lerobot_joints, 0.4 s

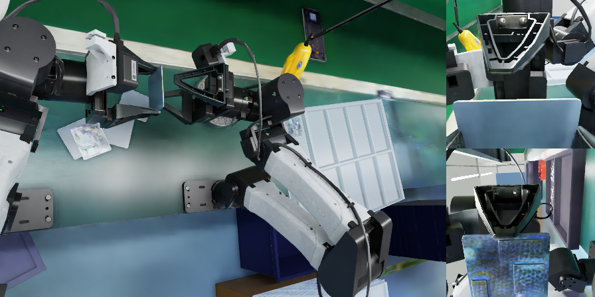R joints 14 54 13 38 -70 90, 175 -24 215, 10 99 -1, -3 -1 -100, 90. L joints -15 57 16 40 75 0, 167 16 224, -1 -100 -1, -100 1 1, 65. Camera 4 196 702, 13 -53 -84, -8 -85 53
{"right_j1.pos": 14.0, "right_j2.pos": 54.1, "right_j3.pos": 13.4, "right_j4.pos": 38.2, "right_j5.pos": -70.4, "right_j6.pos": 89.6, "right_grip.pos": 91, "left_j1.pos": -15.2, "left_j2.pos": 57.0, "left_j3.pos": 16.3, "left_j4.pos": 39.7, "left_j5.pos": 75.5, "left_j6.pos": 0.2, "left_grip.pos": 66}

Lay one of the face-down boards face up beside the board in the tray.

{"right_j1.pos": 14.7, "right_j2.pos": 53.0, "right_j3.pos": 13.5, "right_j4.pos": 40.1, "right_j5.pos": -70.5, "right_j6.pos": 89.6, "right_grip.pos": 92, "left_j1.pos": -15.2, "left_j2.pos": 57.0, "left_j3.pos": 16.3, "left_j4.pos": 39.5, "left_j5.pos": 75.5, "left_j6.pos": 0.2, "left_grip.pos": 60}
